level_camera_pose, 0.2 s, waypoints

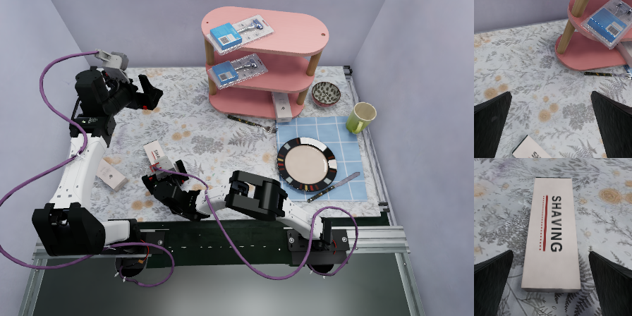R -244 931 424, -47 19 86, 88 0 48, 86. L -258 680 579, 40 26 88, 91 -21 -36, 91. Camera 970, 2 89 46, 100 -2 0
R439733356453519586588500548086 L435670395540526588591479464091

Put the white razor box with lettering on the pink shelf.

R439736356453520586588500548086
